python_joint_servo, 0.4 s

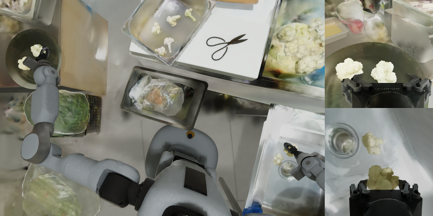R joints -131 -28 26 102 -43 2 -15, 287 -501 -187, 17 -6 -98, 36 93 0, 71. L joints 100 -18 -45 -57 -104 7 -27, 322 970 -40, 33 75 -57, 92 -39 0, 100. Camera 285 103 1019, -2 11 -99, 33 -94 -11
right.servo_j([-2.287, -0.481, 0.458, 1.785, -0.749, 0.031, -0.255])
right.gripper.move(0.071)
left.servo_j([1.751, -0.311, -0.778, -0.998, -1.815, 0.130, -0.473])
left.gripper.move(0.100)

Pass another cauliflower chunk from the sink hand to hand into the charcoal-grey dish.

right.servo_j([-2.177, -0.464, 0.367, 1.826, -0.780, 0.034, -0.245])
right.gripper.move(0.061)
left.servo_j([1.910, -0.320, -0.914, -1.078, -1.799, 0.114, -0.463])
left.gripper.move(0.101)
